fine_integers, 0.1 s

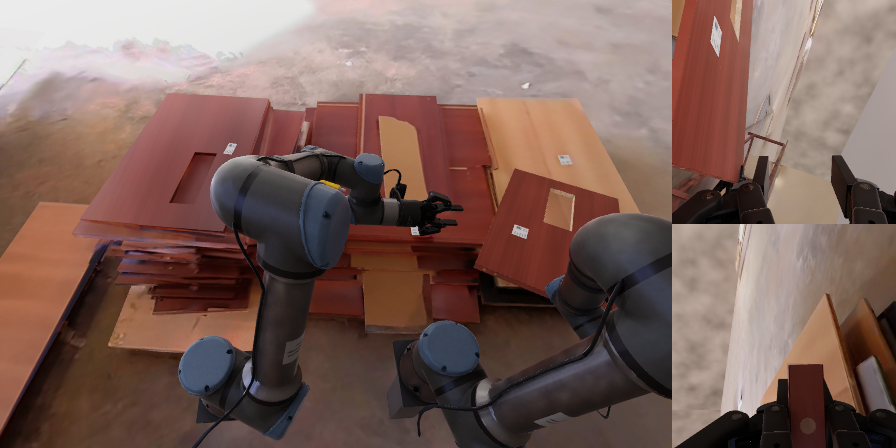R 93 -777 267, 53 -81 -27, -30 12 -95, 19. L 363 -370 398, -3 -99 -14, 29 -14 95, 45. Camera -198 -14 1201, 57 -2 -82, -6 -100 -2
9280,-77749,26697,-8681,21612,-17338,1945,36261,-37007,39842,17017,2302,-2383,4488

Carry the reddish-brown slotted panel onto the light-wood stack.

9213,-78517,26286,-8831,21501,-17249,0,36242,-37007,39836,17033,2312,-2387,4430
